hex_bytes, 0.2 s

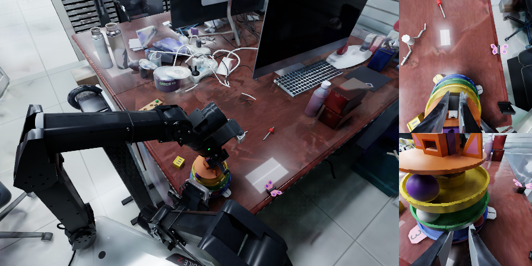R 20 634 299, 55 27 79, 82 1 -58, 24. L 67 530 366, 48 84 25, 42 2 -91, 18. Camera 654, 0 75 66, 100 0 0

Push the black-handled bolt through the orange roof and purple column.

7FD7FE7FB8008077F9B9C8327F980580382A802FFF
